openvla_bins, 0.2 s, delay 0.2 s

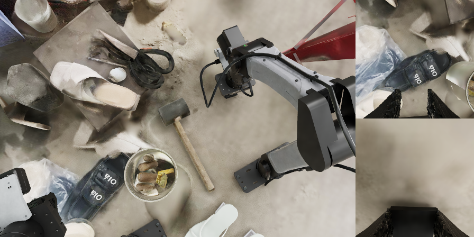R 165 -94 792, 1 19 98, 94 -33 6, 39. L -248 157 462, -16 -23 96, 92 -39 6, 27. Camera 782, 0 -17 -99

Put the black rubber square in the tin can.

111 146 103 129 124 110 0 128 128 128 128 128 128 77
